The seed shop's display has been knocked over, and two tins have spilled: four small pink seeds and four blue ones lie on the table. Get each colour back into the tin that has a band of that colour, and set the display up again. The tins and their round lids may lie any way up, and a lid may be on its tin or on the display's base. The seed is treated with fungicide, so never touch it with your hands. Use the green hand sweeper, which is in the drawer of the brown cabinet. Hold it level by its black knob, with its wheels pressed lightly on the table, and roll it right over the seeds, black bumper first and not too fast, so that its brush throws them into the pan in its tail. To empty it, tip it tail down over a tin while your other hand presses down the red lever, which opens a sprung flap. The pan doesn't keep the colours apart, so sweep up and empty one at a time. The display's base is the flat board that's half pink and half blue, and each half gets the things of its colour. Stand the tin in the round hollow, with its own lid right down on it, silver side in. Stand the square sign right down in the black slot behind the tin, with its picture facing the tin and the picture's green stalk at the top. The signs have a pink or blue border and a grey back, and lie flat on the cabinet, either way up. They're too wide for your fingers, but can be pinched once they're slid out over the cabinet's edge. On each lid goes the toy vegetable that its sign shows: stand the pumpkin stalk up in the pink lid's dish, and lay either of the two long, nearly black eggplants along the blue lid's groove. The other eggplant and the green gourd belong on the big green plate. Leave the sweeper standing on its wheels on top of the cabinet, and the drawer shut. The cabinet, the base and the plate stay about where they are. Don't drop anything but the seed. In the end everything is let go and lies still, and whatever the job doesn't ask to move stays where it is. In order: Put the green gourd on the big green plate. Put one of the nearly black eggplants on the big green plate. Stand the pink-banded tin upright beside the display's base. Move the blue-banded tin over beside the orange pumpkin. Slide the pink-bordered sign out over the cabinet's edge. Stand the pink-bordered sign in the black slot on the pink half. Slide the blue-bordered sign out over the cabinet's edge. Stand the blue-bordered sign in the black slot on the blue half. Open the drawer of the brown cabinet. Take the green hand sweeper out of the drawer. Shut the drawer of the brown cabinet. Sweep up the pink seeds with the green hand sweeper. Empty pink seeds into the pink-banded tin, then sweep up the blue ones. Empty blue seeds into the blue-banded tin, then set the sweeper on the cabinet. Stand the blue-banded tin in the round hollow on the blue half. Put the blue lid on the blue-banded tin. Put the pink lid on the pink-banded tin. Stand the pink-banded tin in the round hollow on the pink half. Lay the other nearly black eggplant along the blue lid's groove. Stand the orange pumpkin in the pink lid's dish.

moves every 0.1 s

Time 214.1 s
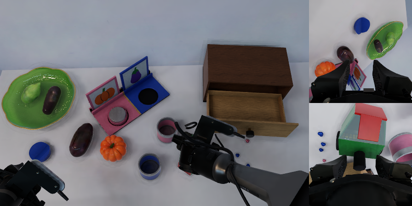C561 R532697323520586547410497543057 L419670296488577562430449550038

R502504498
R501503499
hold
hold
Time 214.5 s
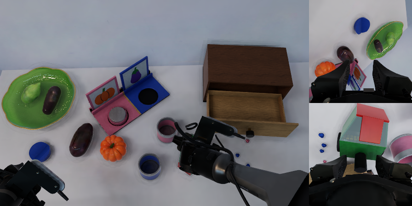C561 R532698323520586547410498543057 L419670296488577562430449550038

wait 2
R499492498
R498485497
R497471495
R496457493
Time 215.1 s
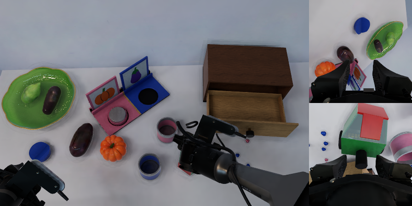C561 R533694323521586546410498544057 L419670296488577562430449550038

R499454494500499501500
R503458496499497503500
R519471501499493505485
R533480506499491506485
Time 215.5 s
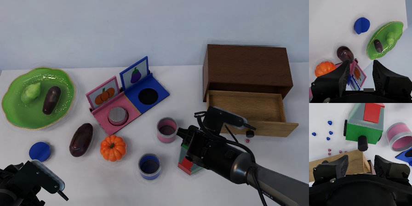C561 R536683322516587546409496540048 L419670296488577562430449550038

R543499509499486503471
R544514511498481500478
R537523511499478498487
R529525512501476497500
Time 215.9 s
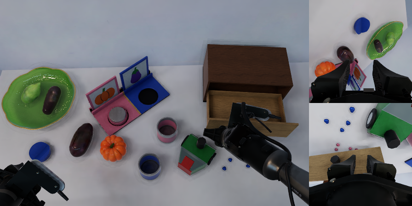C561 R552689326509589545403498523021 L419670296488577562430449550038

R516515520503481499500
R507505529503487500500
R502499536502493500500
R500496540502496501500
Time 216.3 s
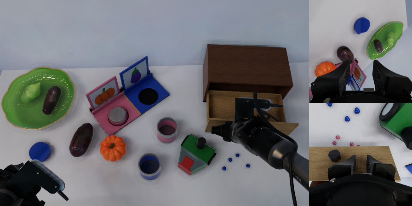C561 R556693335505589546400500510021 L419670296488577562430449550038

R500495542502498501500
R500494543502499502500
R500493544502499501500
R501493543
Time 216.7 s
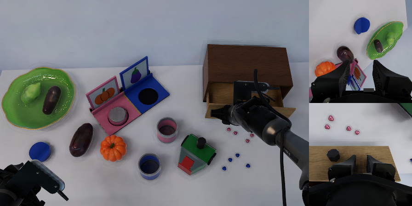C561 R557693348504589546400500509021 L419670296488577562430449550038

R501493543
R501493542
R500493536
R500493530
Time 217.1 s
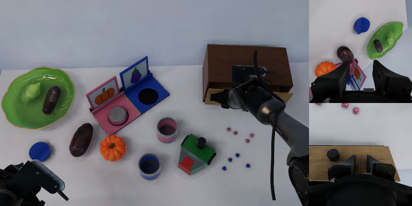C561 R558693360504589546400500509021 L419670296488577562430449550038

R499493524
R499493521502500502500
R499493519
R499493517
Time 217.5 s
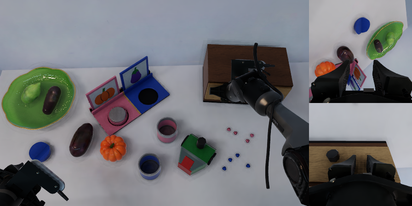C561 R558694364504590544400500509020 L419670296488577562430449550038

R499492516504500501500
R499491515505500501500
R499490515506500502500
R499489515506499502500
R498487510506499501500
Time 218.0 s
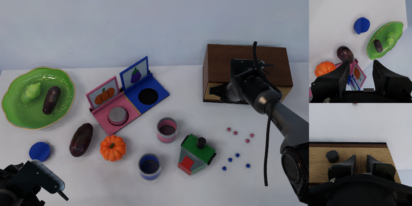C561 R558694364504590543400500509020 L419670296488577562430449550038

R496486504506499501500
R495484494506500502500
R494481483506499501500
R494483481504499501500
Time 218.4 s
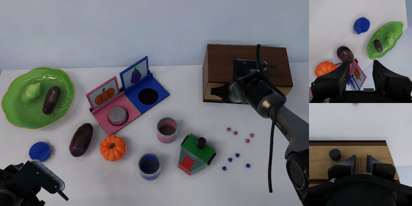C561 R558691362504588547400499509020 L419670296488577562430449550038

R494488482
R494492488
R494494493
R495494496
